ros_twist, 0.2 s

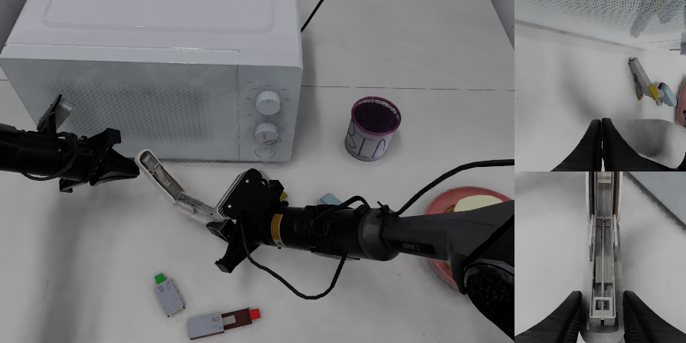R 343 53 67, 38 70 -61, 87 -49 -1, 29. L 409 200 110, 27 -72 -64, 6 -65 75, 0. Camera 5 6 708, 56 -1 -83, 1 -100 2

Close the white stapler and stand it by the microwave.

right_twist: {linear: {x: 0.000, y: 0.000, z: 0.000}, angular: {x: 0.00, y: 0.00, z: 0.00}}
right_gripper: {position: 0.015}
left_twist: {linear: {x: -0.012, y: -0.034, z: 0.017}, angular: {x: 0.00, y: 0.00, z: 0.00}}
left_gripper: {position: 0.000}
